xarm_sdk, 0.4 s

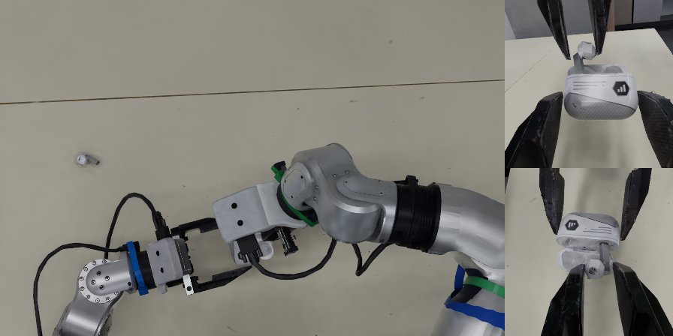R 241 -2 138, -11 33 -94, 95 32 0, 18. L 224 31 104, 23 -97 -8, -97 -22 -13, 54. Camera 81 17 940, 28 -1 -96, -4 -100 0
right.set_servo_cartesian([240.6, -2.3, 137.9, 180.0, -20.6, 108.8])
right.set_gripper_position(190)
left.set_servo_cartesian([223.7, 31.1, 104.5, -120.8, -81.2, -136.1])
left.set_gripper_position(563)

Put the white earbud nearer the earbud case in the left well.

right.set_servo_cartesian([240.5, -2.8, 134.2, 180.3, -20.5, 108.2])
right.set_gripper_position(119)
left.set_servo_cartesian([224.0, 31.3, 104.3, -121.2, -81.2, -135.6])
left.set_gripper_position(130)
